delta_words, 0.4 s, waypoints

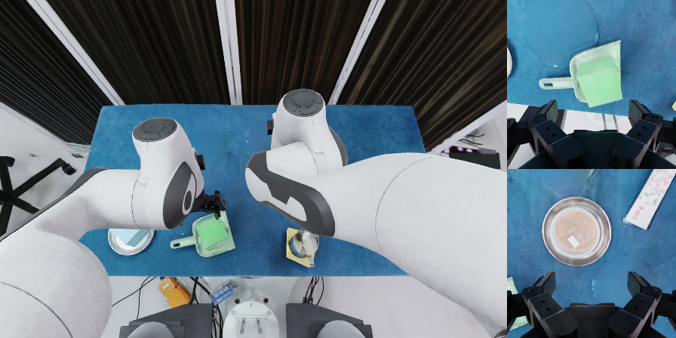R 91 712 286, 1 100 0, 100 -1 10, 85. L -132 694 153, 6 97 -23, 98 -2 17, 85. Camera 845, 1 92 39, 100 -1 0

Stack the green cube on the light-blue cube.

R left 20 down 77 away 15 ccw 14 L right 17 down 68 near 8 tipnear 3 ccw 15
